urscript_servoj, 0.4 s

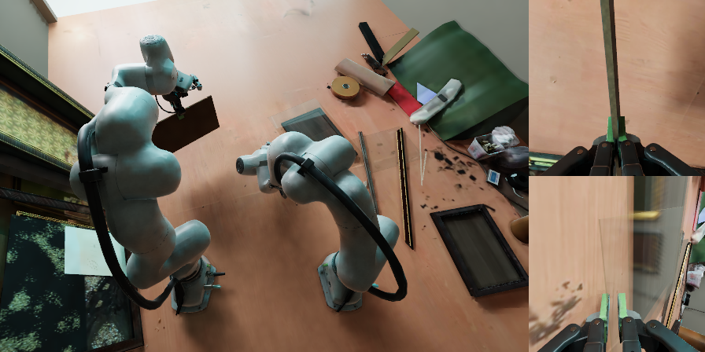R joints 51 36 -13 -119 -57 122 60, 505 -133 22, 37 -72 -58, 27 -52 81, 14. L joints 37 4 -31 -110 2 113 62, 569 362 305, 0 0 -100, -83 -56 0, 6. Camera -187 40 1168, 48 -2 -88, -1 -100 2
servoj([0.8881, 0.6199, -0.2250, -2.0835, -1.0005, 2.1341, 1.0407]) # right
rq_move(216) # right
servoj([0.6375, 0.0615, -0.5474, -1.9170, 0.0358, 1.9740, 1.0878]) # left
rq_move(238) # left

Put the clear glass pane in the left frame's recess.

servoj([0.9346, 0.5751, -0.2457, -2.0964, -1.0098, 2.0483, 1.0284]) # right
rq_move(255) # right
rq_move(255) # left
